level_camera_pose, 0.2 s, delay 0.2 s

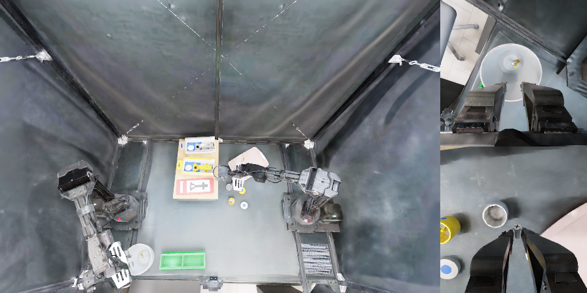R 103 1082 320, -24 97 4, 11 -1 99, 7. L -349 962 -58, 0 100 2, -49 -2 87, 19. Camera 1135, 2 90 44, 100 -3 0
R526770330476597504511499599007 L413740235500600502451498587019

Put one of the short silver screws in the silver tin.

R522769325472596504511500599000 L413741235500600502451498587020
